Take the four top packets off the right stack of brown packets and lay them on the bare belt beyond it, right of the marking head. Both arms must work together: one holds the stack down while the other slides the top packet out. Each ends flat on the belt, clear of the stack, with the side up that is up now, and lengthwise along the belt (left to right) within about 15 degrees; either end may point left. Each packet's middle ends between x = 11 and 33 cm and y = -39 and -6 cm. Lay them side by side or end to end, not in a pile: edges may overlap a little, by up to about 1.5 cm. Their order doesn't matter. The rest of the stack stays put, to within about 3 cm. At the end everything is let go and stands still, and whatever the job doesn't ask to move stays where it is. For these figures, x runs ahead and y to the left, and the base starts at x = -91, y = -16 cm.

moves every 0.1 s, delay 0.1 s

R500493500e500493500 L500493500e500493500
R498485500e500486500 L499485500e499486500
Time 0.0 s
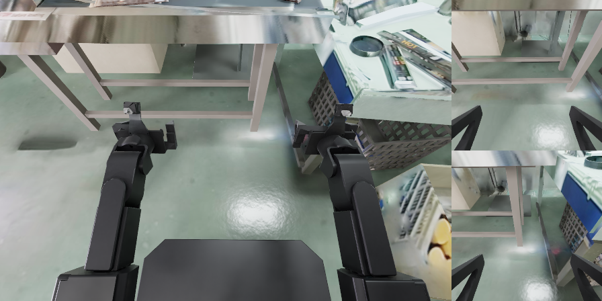C560 R562611343497535594600501502099e575609222 L452613343502538593600500498099e440609223

R499478500e500479500 L498479500e499479500
R499472500e500474500 L499473501e499474500
R499468500e499470500 L499469501e499469501
R499464500e500466500 L499465500e499465500
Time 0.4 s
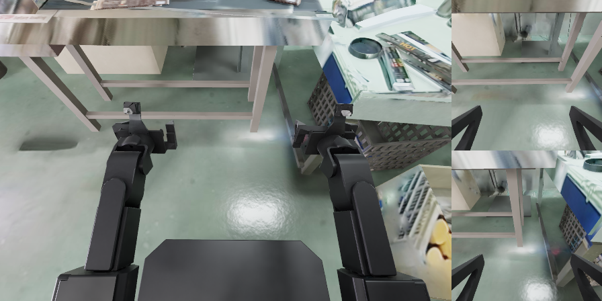C560 R562609335497535594600501502099e574607214 L452611336502538592600500498099e439607216

R499462500e500462500 L499461500e499461500
R498457501e499458500 L499458501e500458500
R499455502e499454500 L500458502e500454500
R499453502e499450500 L499457503e500450500
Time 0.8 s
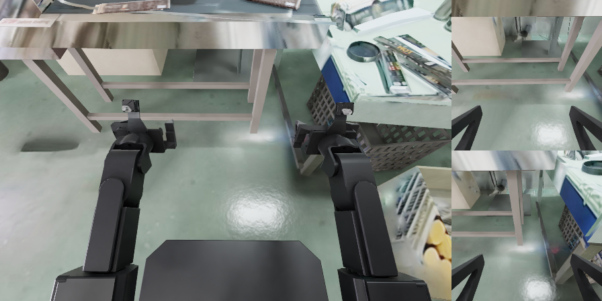C560 R556606336496537593600501503099e570605217 L445606336501539592600500499099e434605217

R499453502e499446498 L500455504e500446500
R498454502e498442497 L499455504e500442499
R498454502e498438496 L499455503e501438497
R497454502e497434495 L499456503e502434496
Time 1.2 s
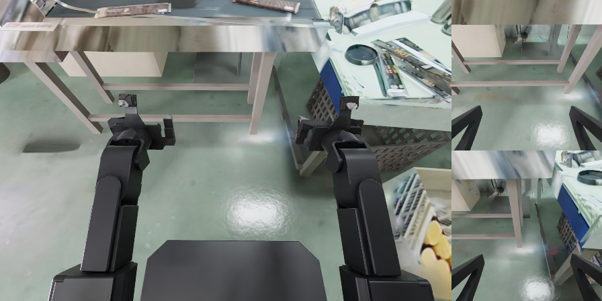C560 R561607339498537593600501501099e573610220 L450608339502539592600500498099e437610221

R497461502e497437494 L499463503e502437495
R497468502e496440492 L499469504e502440494
R497468501e496436491 L499468502e503436493
R498471500e496439491 L499471502e503439493
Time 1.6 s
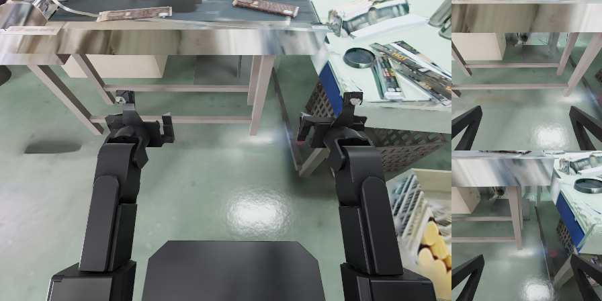C560 R562603335499536593600501500099e574609216 L451604336502538592600500497099e437609218

R497467501e496435491 L499467502e503435493
R497470500e496438491 L499471502e503438493
R497466501e496434491 L499466502e503434493
R497469501e496437491 L499470502e503437493
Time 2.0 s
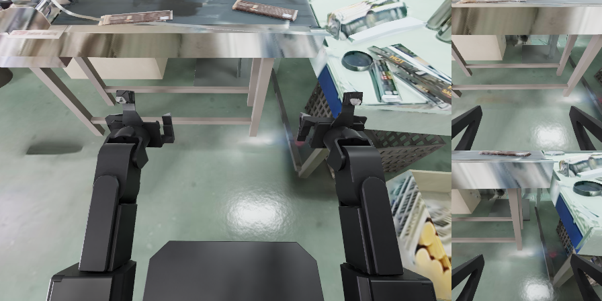C560 R561602335499536593600501501099e573608217 L451603336502539592600500498099e437608219

R497471501e496440491 L499472503e503440493
R497474501e496442491 L499475503e503442493
R497478500e496445491 L499478502e503445493
R498479500e496448492 L498481501e503448493
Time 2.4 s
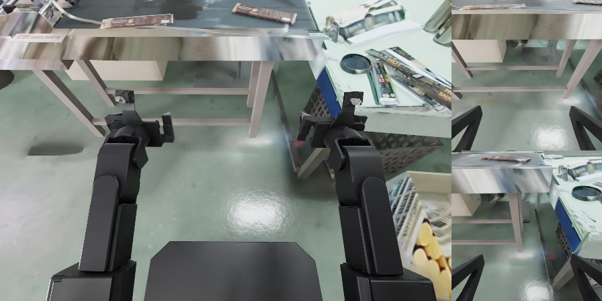C560 R560601338498534594600501501099e573607219 L450602338502537593600500498099e436607220

R498483500e496451492 L498483501e503451493
R498485499e496454492 L499483500e503454493
R498485499e496457493 L499483500e503457494
R498485499e496460493 L499483499e503460494
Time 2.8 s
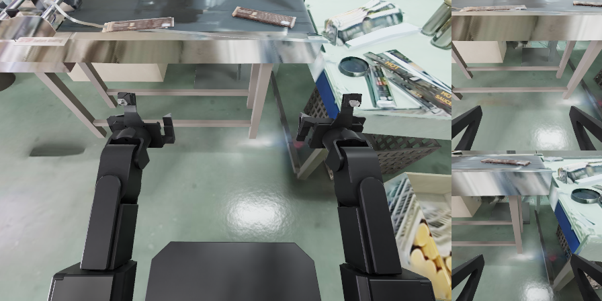C560 R559605337500534594600501500099e570609217 L448606339503537593600500497099e433609221

R498484499e497463495 L499485499e503463494
R499484499e497466495 L499486498e503466494
R500484499e498469496 L500486498e503469495
R500483500e498472498 L500485499e503472496
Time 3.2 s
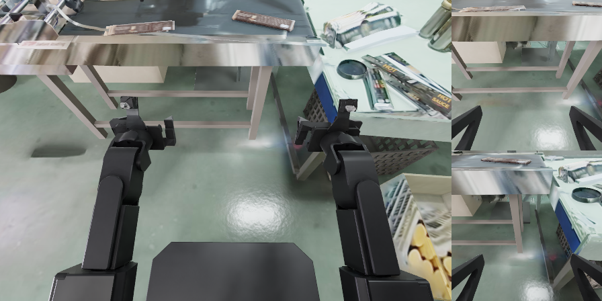C560 R563606334498535594600501502099e575607214 L452607336502537593600500497099e439607216

R500483500e498475498 L500483500e502475498
R500483500e498478499 L499483499e502478498
R500484500e498481499 L500483500e502481499
R500485500e498484499 L500485500e502484499
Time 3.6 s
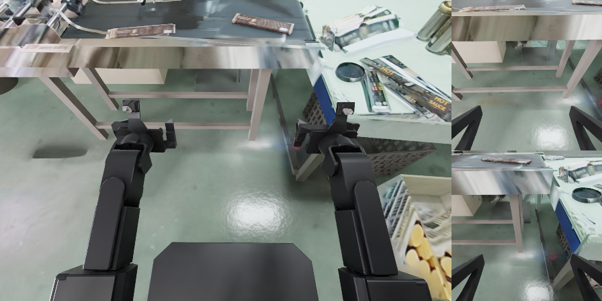C560 R559608337500535594600501500099e569607216 L448609340504538593600501495099e433607221

R500488500e498487499 L500488500e502487499
R501491500e499490499 L500491500e502490499
R501494500 L500494500
R501496501 L500496501
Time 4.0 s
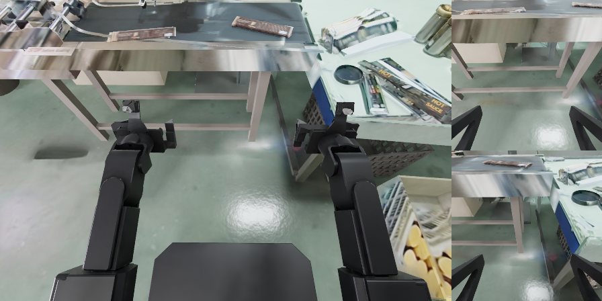C560 R561607339499535594600501501099e572606218 L450609341503538592600501496099e435606222

R501497501
R501497501
R501497501
R501497501 L500498501
R501498500
R501498500
hold
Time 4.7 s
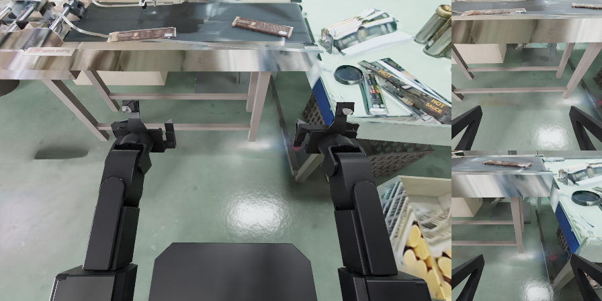C560 R561607339499535594600501501099e572606218 L450608342503538593600501496099e436606222

hold
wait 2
R500495491498497499500 L512495495498502500500
R501491482495493498500 L524491489496504500500
R504484475496491497500 L535485486497506499500
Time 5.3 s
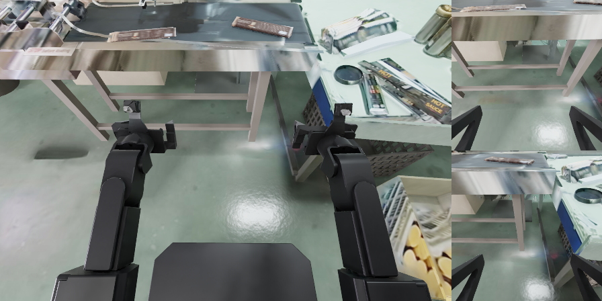C560 R559608337495538592600502504099e573606217 L451609340503541591600501496099e437606222

R508479475497491495500 L540485485497507499500
R508480475496491496500 L539485484496507500500
R508479475497491496500 L538484484496507500500
R509479476497492495500 L538483484497507499500
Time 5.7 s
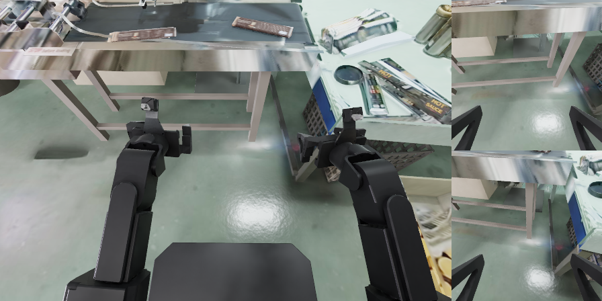C560 R559605327483547587598501518099e582603211 L464605335510547588599501489099e441607221

R508480475496492496500 L538485484496507499500
R506480475497491496500 L538486484496507499500
R508480475497491495500 L538484485497507499500e505500506
R507482475496491496500 L538485484496507499500e503500509
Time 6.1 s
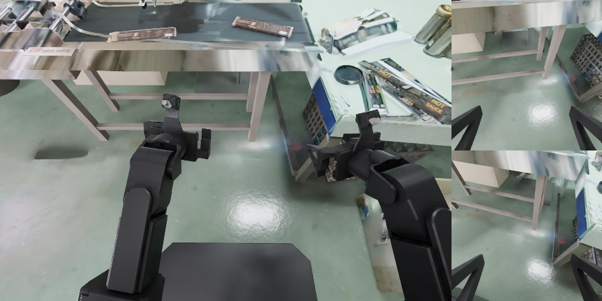C560 R560600316474554580595500531099e592598206 L478600328517554583598499481099e447608221

R507481476497491495500 L537484485496507501500
R506481475496491495500 L535482487497506500500
R506481475496491496500 L539479488498507498500
R505481477497491496500 L537479489498507499500e506500519
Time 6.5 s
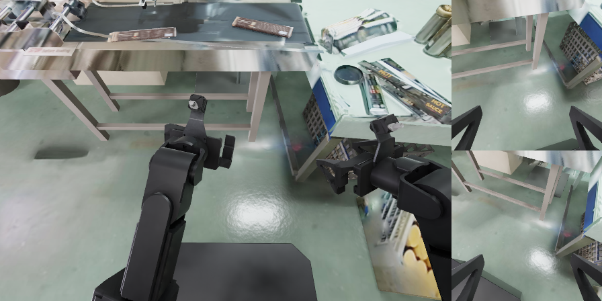C560 R560595306466562571590501543099e602591202 L491598321522561576596498473099e451608223

R506485478497492495500 L532480491499506499500e500500522
R505486482498493496500 L528481493501506500500
R504488485498494497500 L520487494499504500500
R503490490499496497500 L516490495499503499500e499499515
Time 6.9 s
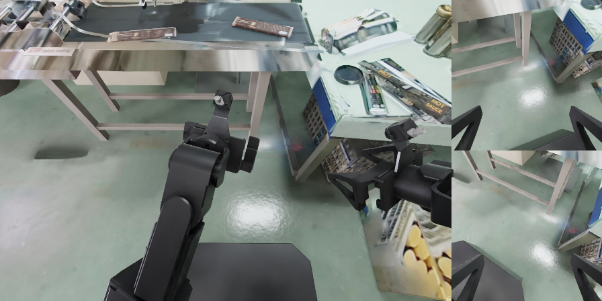C560 R561591297460567563585501552099e610584199 L502593316527565571594497467099e454608228

R503491492500497497500 L515488498501503499500e495499518
R502491492500497498500 L512490498501504502500
R503492493499497498500 L508493497500503501500
R502493494499497498500e504495499 L508493498
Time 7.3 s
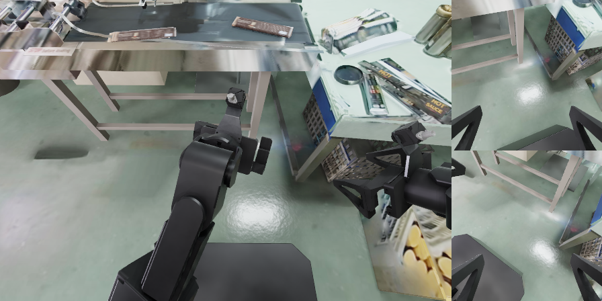C560 R562590294459569560583501556099e613581198 L507591314529566569594495465099e455608232

R502493495500498498500e503496499 L509492498501503500500e493498515
R502492496501498499500 L510491498e493498517
R501493494500497498500 L509491500502503501500
R503494496 L504496499
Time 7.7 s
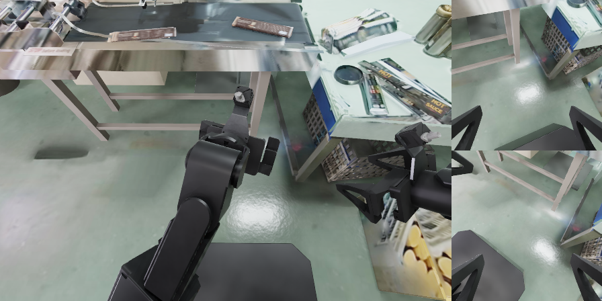C560 R562589292458570557581502558099e614580197 L510590313531567568593494463099e455608234

R501494498 L502496499
R501495499 L501497500e493498509
R501496499 L501497500e493498509
R501496499 L501496501501502502500
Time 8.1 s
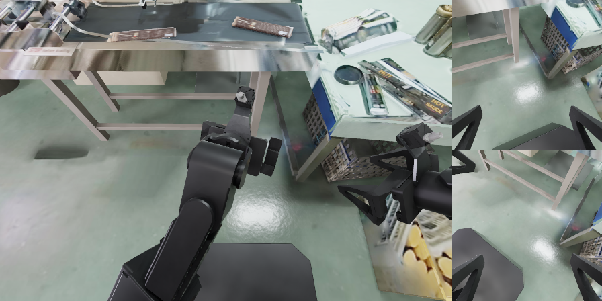C560 R562588291458571557581501559099e615579197 L511589313531567568593493463099e455608235

R501496499 L499497501
R501496500 L500497502
R501498500
hold
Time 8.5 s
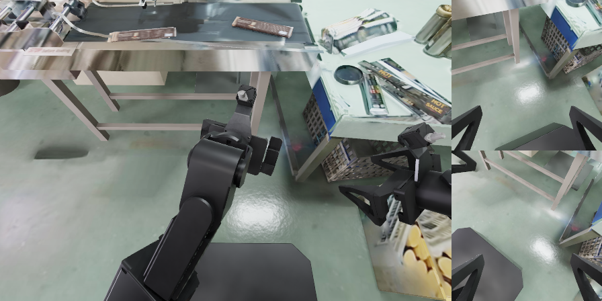C560 R562588291458571557580500559099e616578197 L510589313531567568593495463099e454608237

hold
hold
B505500501
B510500500
B515499500
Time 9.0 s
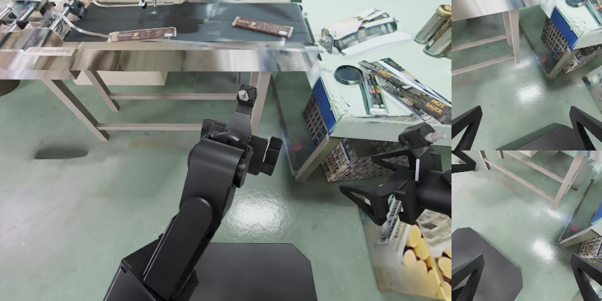C560 R562587291458571557581500559099e616578198 L511589313531567568592495462099e454608238

B518499500
B520499500
B520499500
B520499500
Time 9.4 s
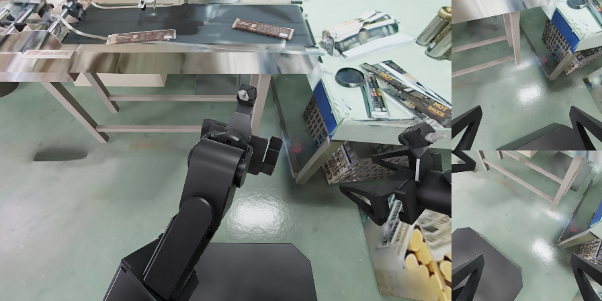C560 R561584287458571556580500560099e616575194 L509585309530567568593495463099e453604232

B520499500
B520499500
B520499500
B520498500
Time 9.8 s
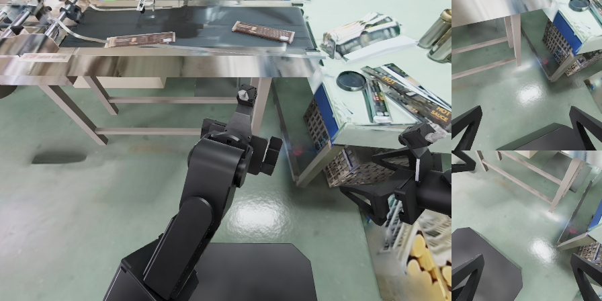C560 R562589290458571557580500559099e616580196 L510591312531567568593495462099e453609236

B520498500
B520498500
B520498500
B520498500
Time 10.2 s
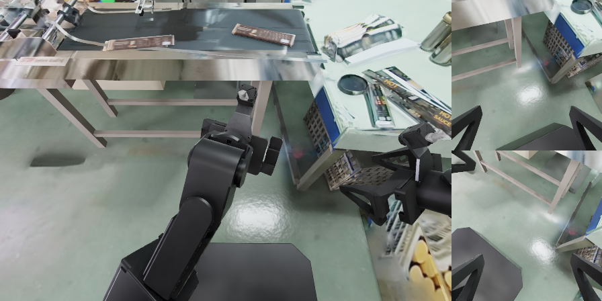C560 R567592289457571556579500561099e623583196 L515594310529567568593495464099e460612232

B520498500
B520498500
B520498500
B520498500
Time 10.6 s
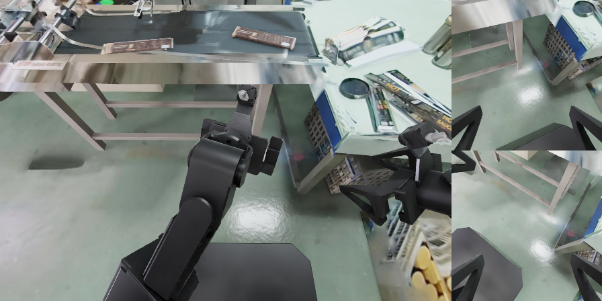C559 R564589290458571557581500559099e618580196 L512590311531567568592495462099e455609236

B520498500
B520498500
B520498500
B520498500
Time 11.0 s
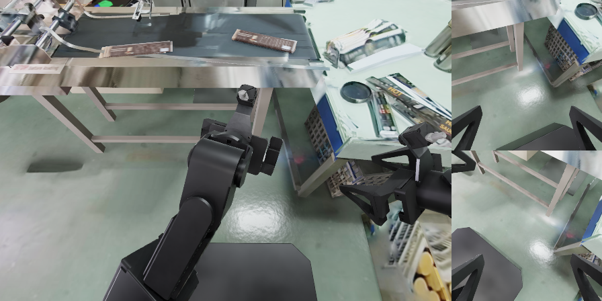C560 R562589289457571556579500561099e618580196 L510590310530567568593495464099e455609233

B520498500
B520498500
B520498500
B520498500
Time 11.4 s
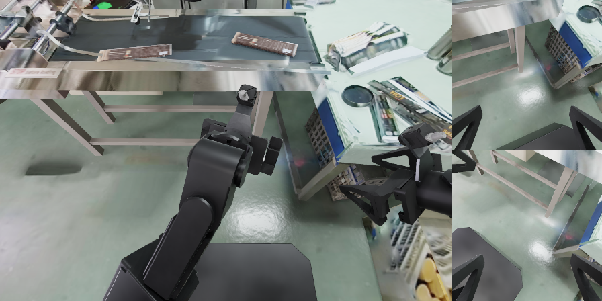C560 R563588289457571556579500561099e618579196 L511590310530567568593495464099e455608233

B520498500
B520498500
B520498500
B520498500
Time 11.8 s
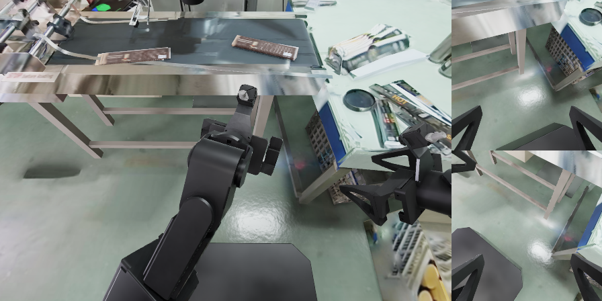C559 R560586291457571556580500561099e615577197 L508588312530567568593495464099e452606235

B520498500
B520498500
B520498500
B520498500
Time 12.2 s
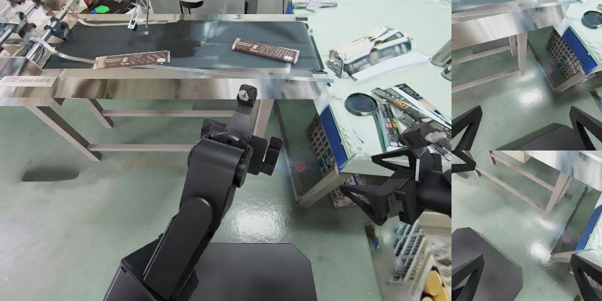C560 R564589288458571557580500560099e619580195 L513591310531567568593495463099e456610233

B520498500
B520498500
B520497500
B520497500
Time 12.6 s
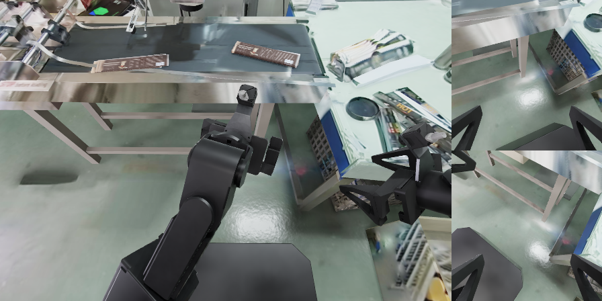C561 R562589289458571556580500560099e617580196 L511590310530567568593495463099e454609234

B520497500
B520498500
B520498500
B520498500
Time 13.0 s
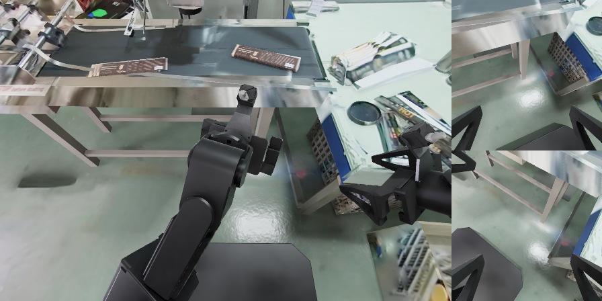C560 R564590290458571556580500560099e619581197 L512592311530567568593495464099e457610234

B520498500
B520498500
B520498500
B520498500
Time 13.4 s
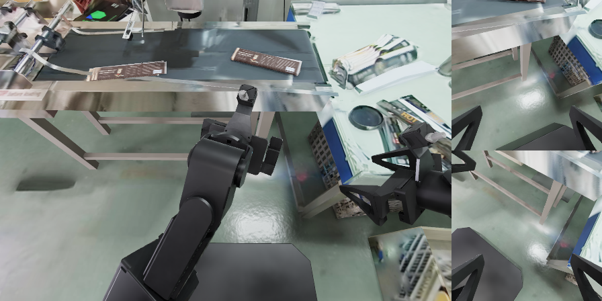C560 R564585287458571556580500560099e619576194 L512587308530567568593495463099e456605232

B520498500
B520498500
B520498500
B520498500
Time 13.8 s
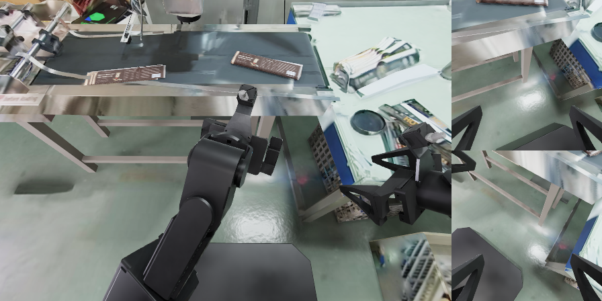C560 R562591289458571556580500560099e617581196 L510592311530567568593495464099e455611234

B520498500
B520498500
B520498500
B520498500
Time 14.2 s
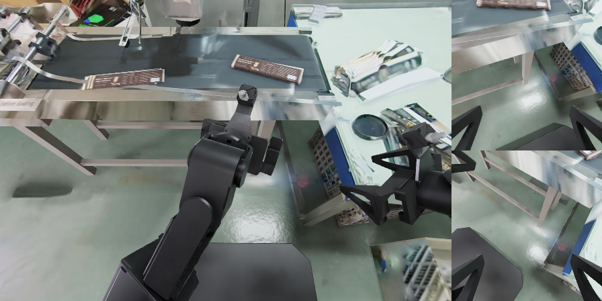C560 R559591288458571557580500560099e613582195 L507592310531567568593495463099e451611234

B520498500
B520498500
B520498500
B520498500
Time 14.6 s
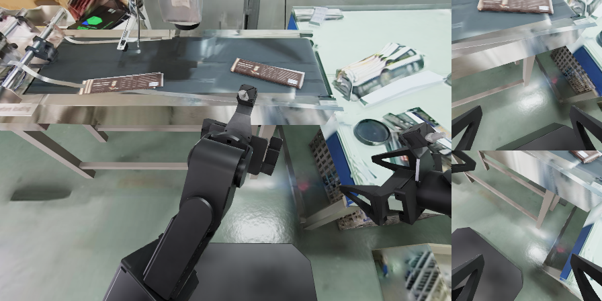C561 R563589288457571556580500561099e618580195 L511591309530567568593495464099e455610232

B520498500
B520498500
B520498500
B520498500
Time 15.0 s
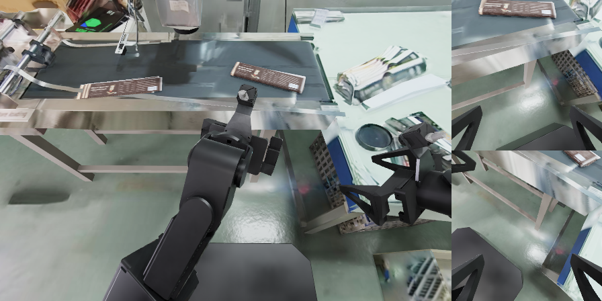C560 R563592289458571556580500560099e618583196 L511593310530567568593495463099e455612234

B521498500
B521497500
B520497500
B520497500
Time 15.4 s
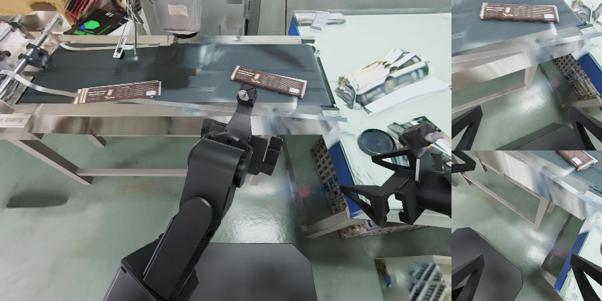C559 R564589291457571556579500561099e620580199 L512591312529567568593495465099e457609234

B520498500
B520498500
B520498500
B520498500
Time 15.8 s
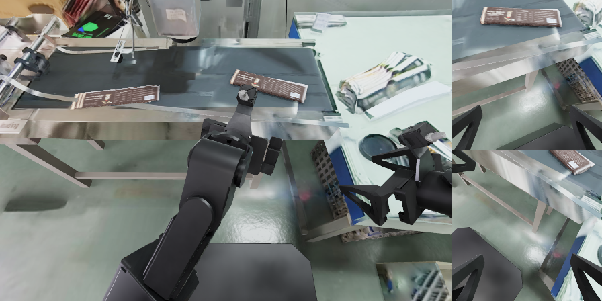C560 R563590288458571557580500560099e618581195 L511591310531567568593495463099e455610234

B520498500
B520498500
B520498500
B520498500
